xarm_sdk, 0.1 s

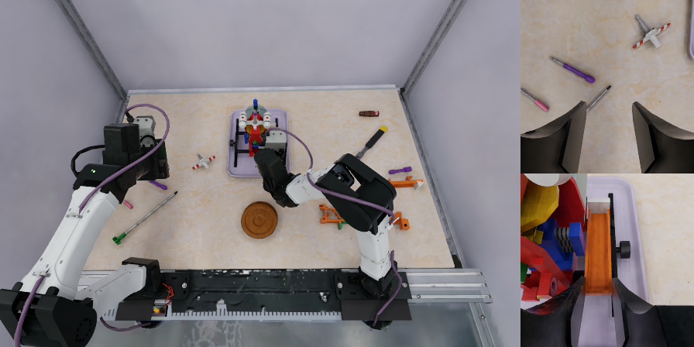R 417 -36 68, 97 -1 -26, -1 -100 -1, 29. L 289 288 186, 71 2 -71, 2 -100 -1, 49. Camera -114 -18 855, 49 2 -87, 0 -100 -2
right.set_servo_cartesian([417.3, -36.5, 67.8, -177.7, -74.9, -3.0])
right.set_gripper_position(280)
left.set_servo_cartesian([288.6, 288.0, 185.7, -179.4, -45.1, 0.5])
left.set_gripper_position(478)

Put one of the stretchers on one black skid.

right.set_servo_cartesian([416.9, -36.4, 67.7, -178.0, -74.9, -2.8])
right.set_gripper_position(0)
left.set_servo_cartesian([288.3, 285.7, 186.0, -179.7, -45.1, 0.2])
